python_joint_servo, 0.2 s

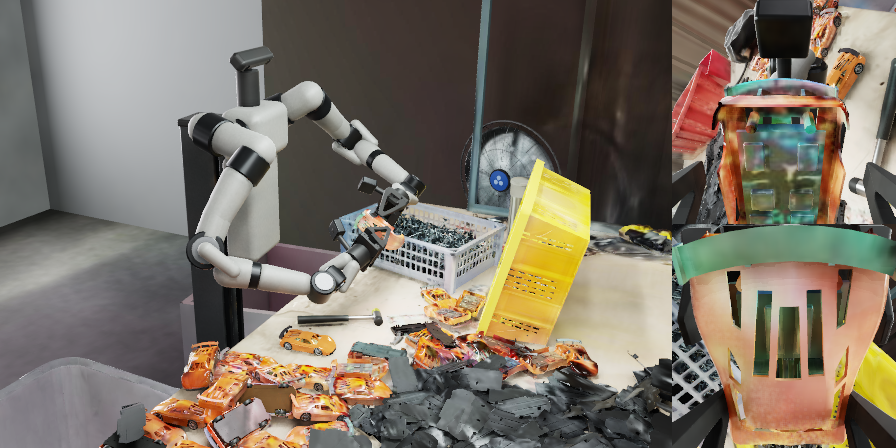R joints 13 44 -21 -115 -28 -51 -7, 355 -9 203, 33 92 21, 48 -36 80, 59. L joints -24 54 -43 -102 -5 -62 -42, 330 17 230, -25 -93 -27, -48 36 -80, 85. Camera 806 -1664 864, -31 89 -34, 94 33 0
right.servo_j([0.224, 0.768, -0.358, -2.002, -0.484, -0.886, -0.121])
right.gripper.move(0.059)
left.servo_j([-0.423, 0.941, -0.743, -1.785, -0.079, -1.086, -0.737])
left.gripper.move(0.085)

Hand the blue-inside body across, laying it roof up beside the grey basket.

right.servo_j([0.220, 0.807, -0.346, -2.016, -0.486, -0.883, -0.128])
right.gripper.move(0.045)
left.servo_j([-0.477, 1.013, -0.740, -1.737, -0.003, -1.156, -0.784])
left.gripper.move(0.080)
